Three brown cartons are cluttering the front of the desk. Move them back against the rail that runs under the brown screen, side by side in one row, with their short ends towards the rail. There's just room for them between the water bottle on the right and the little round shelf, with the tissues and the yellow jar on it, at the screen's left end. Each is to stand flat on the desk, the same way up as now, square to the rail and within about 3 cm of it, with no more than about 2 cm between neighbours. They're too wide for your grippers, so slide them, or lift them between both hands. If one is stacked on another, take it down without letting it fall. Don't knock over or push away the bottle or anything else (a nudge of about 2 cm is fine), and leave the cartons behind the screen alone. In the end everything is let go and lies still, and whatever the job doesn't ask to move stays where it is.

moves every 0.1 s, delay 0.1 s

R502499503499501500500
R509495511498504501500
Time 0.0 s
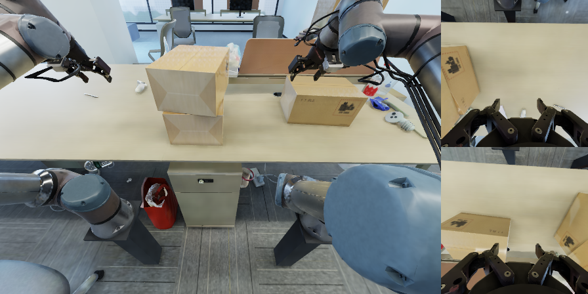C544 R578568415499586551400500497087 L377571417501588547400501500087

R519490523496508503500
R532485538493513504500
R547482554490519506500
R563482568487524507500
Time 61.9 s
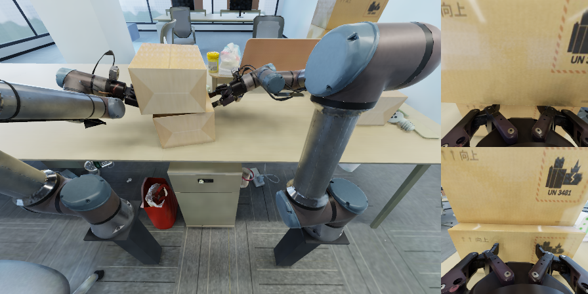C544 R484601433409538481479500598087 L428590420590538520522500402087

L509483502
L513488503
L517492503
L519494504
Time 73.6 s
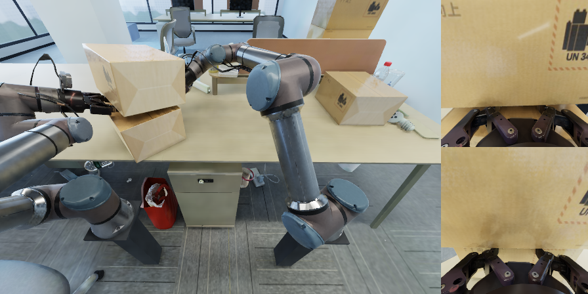C544 R431594427431541440434500575088 L401586399568542560567500425088

R498502498
R498502499
R499501499
R499501499
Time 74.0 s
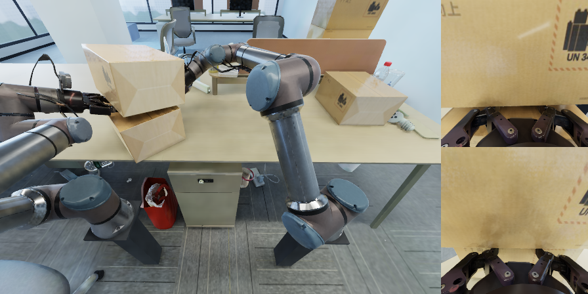C544 R431594427431541440434500575088 L401586398567542560567500426088

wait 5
R499501499
R499501499
R499501499
R500500499
R500498500 L500499500
R501495500 L501498501
R502492501 L501498502
R503489502 L502497502
R504487503 L502496503
R506486504 L504495504
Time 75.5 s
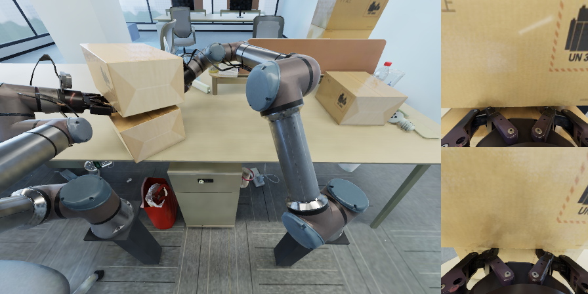C544 R431592427431541440434500575088 L401586399568542560567499426088

R507485505 L505494505
R511486505 L507493506500501501500
R515487504500502499500 L510492507500503501500
R518489504500504499500 L512491508500504501500
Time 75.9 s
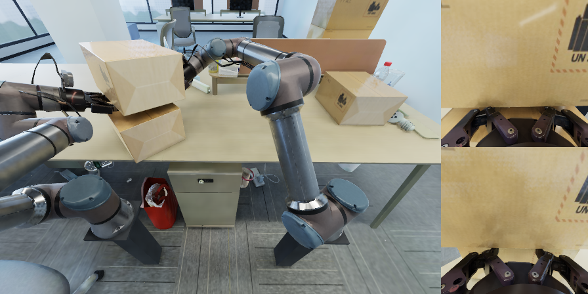C544 R433589428431540440434500575087 L403585400568543560566500425088

R521489504500505499500 L514491509499505502500
R518492503500504499500 L511493507499504501500
R518493503500504499500 L512493508499504501500
R519493503501505500500 L513493508500504501500
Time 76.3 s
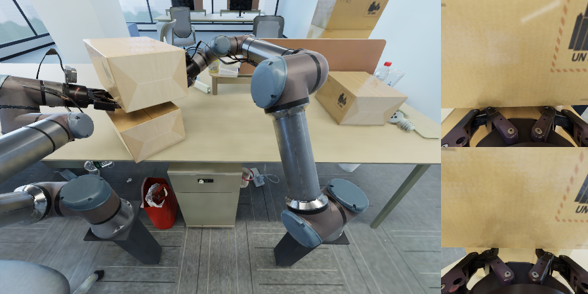C544 R437586429429541442437501578087 L406583401570544557563500423088

R516494502501504500500 L510494507500503501500
R518494502501504500500 L512494508500504501500
R519493502500505500500 L512493508500504502500
R516494502500504499500 L511494507499504501500
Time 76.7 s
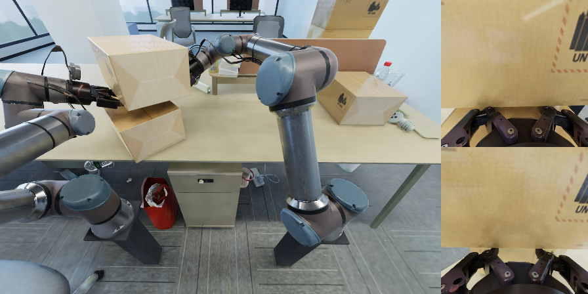C544 R441585430428541445439500580087 L409582403571544554561500421088

R518494502500505499500 L512494508499504502500
R519493503500505499500 L513494509499504501500
R517494502500504499500 L512494508500504501500
R519494502500504499500 L513494508500504501500
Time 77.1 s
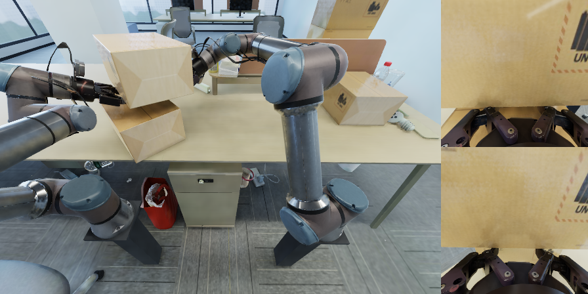C544 R445583430426542448443500582087 L412581405573545552558500419088

R520494502500505499500 L514494509500505501500
R518495502500504500500 L512494508500504501500
R520495502500505500500 L514494509500505501500
R521495502501505500500 L515494509499505501500
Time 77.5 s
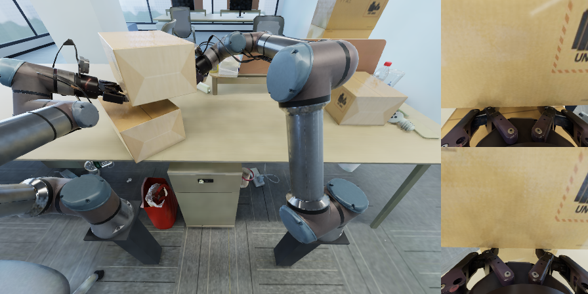C544 R449581431424542450445500584087 L415580406574546549555500416088

R519495502500505500500 L513495508500505501500
R521495502500505499500 L514495509500505501500
R522495502500506499500 L515495509500505501500
R520496503500505499500 L515496509500505501500
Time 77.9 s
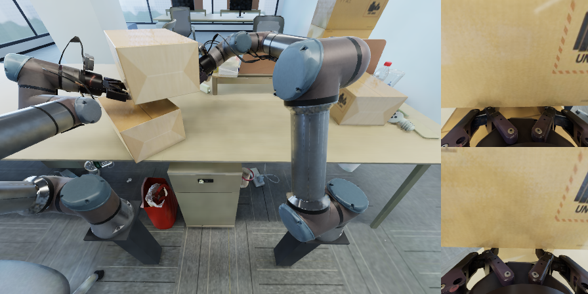C544 R454580431422542454449500586087 L418579408576547545551500414087

R522497503500506499500 L516496509500505501500
R522497503500506499500 L517496510500505501500
R521497502500506499500 L516496509500505501500
R522497502500506500500 L516496510500506501500
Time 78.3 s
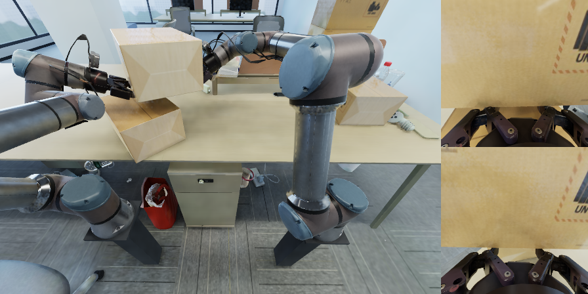C544 R458579432420543457453501588087 L422578410577547542547500412087

R523497501501506500500 L517496510500506501500
R522497501501506500500 L517497510500506500500
R523497502500506500500 L517497510500506500500
R524498502500506499500 L518497511500506500500
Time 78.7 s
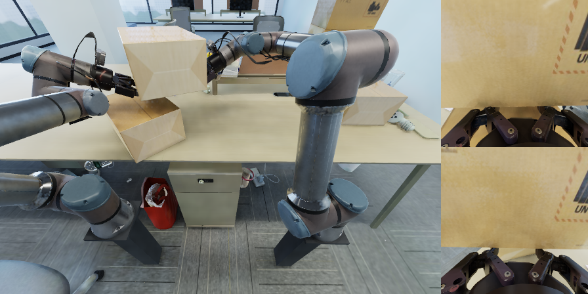C544 R463578432418543462457500590087 L426578412579548538543500410087

R523498502500506499500 L518496510500506501500
R524499502500506499500 L518496511500506501500
R524499502500506499500 L519497511500506501500
R524499501500506499500 L519497511500506501500
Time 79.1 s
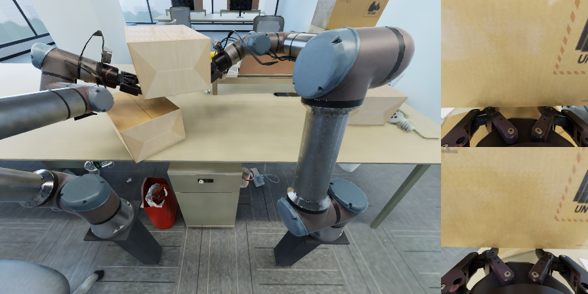C544 R468577432417544465461500592087 L430577414581548534539500408087

R525499501500507499500 L520498511500506501500
R525500501500507499500 L520498511500506501500
R525500501500507499500 L520498511500506501500
R525501501500507500500 L520498511500507501500
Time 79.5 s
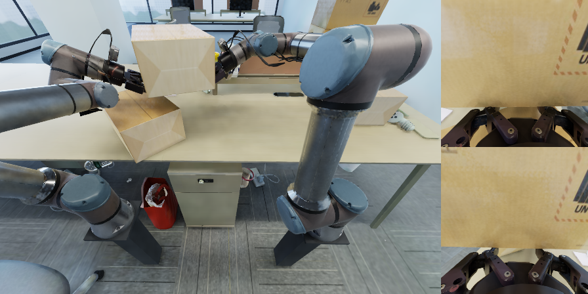C544 R474577433416544470466500594087 L434577417582549530534500406087

R526501501500507500500 L521498511500507501500
R526501501500507500500 L521498511500507501500
R520500501500505500500 L516499509500505500500
R520501501500505499500 L516499509500505500500
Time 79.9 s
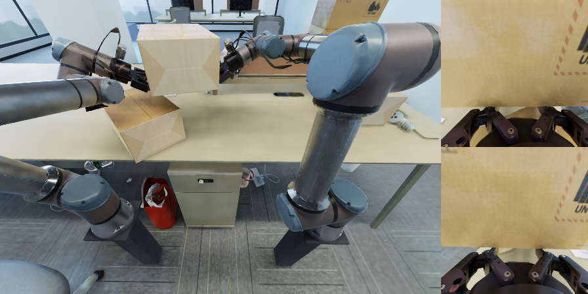C544 R480577433414544475472500596087 L440577420583550525528500404087

R520501501500506499500 L517499509500505500500
R522501501500506499500 L519499510500506501500
R519502501500505499500 L515499508500505501500
R520502501500505499500 L516499508500505501500
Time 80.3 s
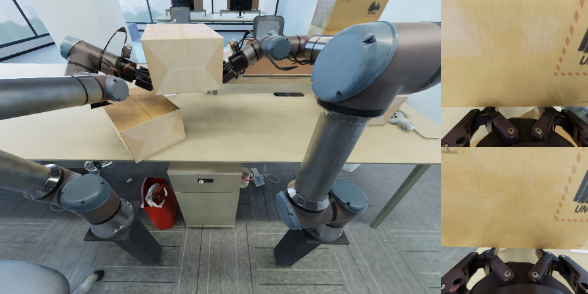C544 R485576433413545479476500597087 L444577422584550521524500403087

R521502501500506499500 L517499509500506501500
R523503500500506499500 L519500510500506501500
R519503500500506499500 L516500509500505501500
R520503500500506499500 L517500509500505501500
